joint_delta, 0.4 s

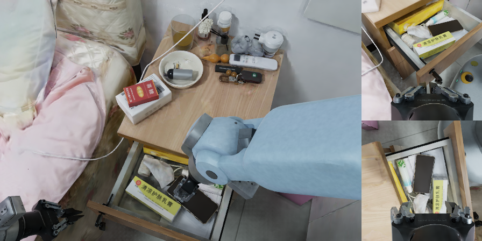R joints -94 -71 64 127 -44 30 -6, 333 -54 61, 12 16 -98, -83 56 -1, 75. L joints 76 36 1 -136 -69 -4 5, 269 212 -14, 28 -49 -83, -87 -50 0, 9. Camera 120 -25 791, 46 -2 -89, 0 -100 2

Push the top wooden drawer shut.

R507490493500501491510501 L569438459515531527465491
